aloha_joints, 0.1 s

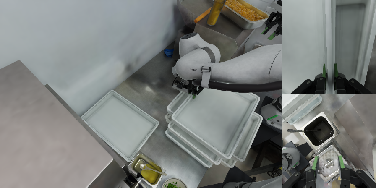R joints 58 -80 -41 -136 -38 80 -23, 320 -390 434, 15 21 -97, 82 -57 0, 45. L joints -30 11 8 -112 -9 103 -107, 450 80 229, -36 0 -93, 93 1 -36, 17. Camera 352 625 910, 38 -43 -82, -75 -66 0
[-0.531, 0.187, 0.133, -1.950, -0.163, 1.793, -1.873, 0.18, 1.011, -1.398, -0.715, -2.372, -0.660, 1.404, -0.400, 0.50]

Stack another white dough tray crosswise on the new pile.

[-0.530, 0.192, 0.133, -1.940, -0.164, 1.781, -1.871, 0.00, 1.011, -1.398, -0.715, -2.372, -0.660, 1.404, -0.400, 0.50]
